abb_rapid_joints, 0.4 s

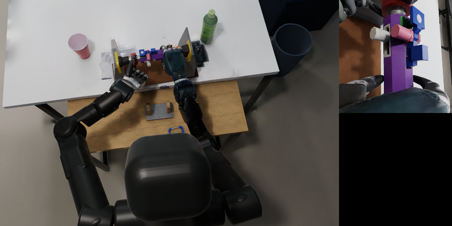R joints -44 4 4 14 -81 10 15, 613 -32 197, 60 51 -62, 71 3 71, 41, tips -20 93 157, -25 154 172, -25 101 110, -42 106 103, -57 111 98. L joints -68 31 -60 5 -145 -21 61, 608 80 200, 96 -26 10, 12 6 -99, 47, tips 7 87 166, 3 145 183, 26 102 112, 42 102 104, 58 110 101. Camera 7 -12 1219, 32 -2 -95, -11 -99 -1
T_ROB_R: MoveAbsJ [-44.1,4.0,4.1,14.4,-80.6,10.4,14.8], vmax, fine, tool0;
T_ROB_R: g_MoveTo 41.2;
T_ROB_R: Set_thumb [-19.7,92.9,157.4];
T_ROB_R: Set_index [-25.0,154.1,172.5];
T_ROB_R: Set_middle [-24.8,100.7,109.6];
T_ROB_R: Set_ring [-41.7,105.6,103.0];
T_ROB_R: Set_little [-57.1,111.3,97.9];
T_ROB_L: MoveAbsJ [-68.3,31.1,-60.3,4.7,-144.9,-20.9,61.3], vmax, fine, tool0;
T_ROB_L: g_MoveTo 46.8;
T_ROB_L: Set_thumb [6.7,87.3,166.0];
T_ROB_L: Set_index [3.5,145.3,182.8];
T_ROB_L: Set_middle [26.0,101.9,112.2];
T_ROB_L: Set_ring [42.1,102.5,103.6];
T_ROB_L: Set_little [57.8,109.6,101.0];

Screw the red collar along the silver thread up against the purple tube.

T_ROB_R: MoveAbsJ [-44.1,4.1,4.3,14.4,-80.6,10.3,14.9], vmax, fine, tool0;
T_ROB_R: g_MoveTo 0.0;
T_ROB_R: Set_thumb [-19.4,92.4,157.6];
T_ROB_R: Set_index [-25.0,153.7,172.5];
T_ROB_L: MoveAbsJ [-53.8,26.1,-60.3,6.7,-112.4,-25.9,42.6], vmax, fine, tool0;
T_ROB_L: g_MoveTo 27.8;
